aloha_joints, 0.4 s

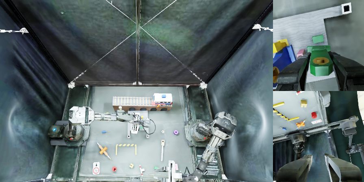R joints 59 -1 25 -73 55 -64, -272 -105 233, 4 89 -46, -97 15 20, 23. L joints 7 21 6 -4 47 16, 43 -5 52, -3 -25 -97, -99 14 0, 30. Camera -228 7 1228, 44 0 -90, 0 -100 0
[0.115, 0.371, 0.101, -0.077, 0.823, 0.274, 0.47, 1.029, -0.019, 0.442, -1.278, 0.966, -1.116, 0.36]

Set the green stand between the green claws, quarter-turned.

[0.151, 0.396, 0.056, -0.171, 0.892, 0.683, 0.27, 1.029, -0.019, 0.442, -1.278, 0.966, -1.116, 0.37]
